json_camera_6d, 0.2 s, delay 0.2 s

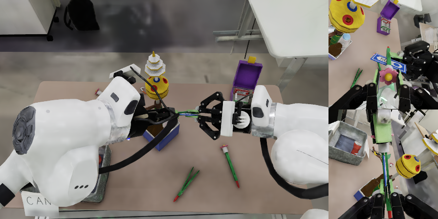R 76 11 670, -87 -8 48, 4 -100 -9, 9. L 12 17 607, 64 -5 77, 75 -17 -63, 33. Camera 952, 0 -51 -86
{"right": {"position": [0.076, 0.011, 0.670], "rotation": [-0.486, 0.056, -0.872, 0.044, -0.995, -0.088], "gripper": 0.009}, "left": {"position": [0.012, 0.017, 0.607], "rotation": [-0.164, -0.984, 0.074, 0.755, -0.174, -0.633], "gripper": 0.033}}

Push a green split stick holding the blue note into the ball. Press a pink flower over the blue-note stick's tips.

{"right": {"position": [0.077, 0.010, 0.670], "rotation": [-0.486, 0.056, -0.872, 0.044, -0.995, -0.088], "gripper": 0.000}, "left": {"position": [0.012, 0.017, 0.607], "rotation": [-0.161, -0.984, 0.072, 0.754, -0.169, -0.634], "gripper": 0.057}}
